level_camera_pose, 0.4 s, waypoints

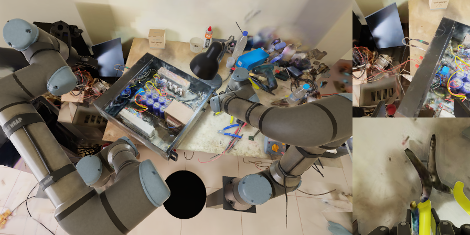R 327 983 597, 1 100 2, 56 1 -83, 27. L -362 583 546, 5 86 50, 99 2 -12, 88. Camera 1011, 2 88 47, 100 -2 0
R582746399501600502556501417027 L410646387505586550599502488088

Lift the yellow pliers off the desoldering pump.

R582747399501600501556500417000
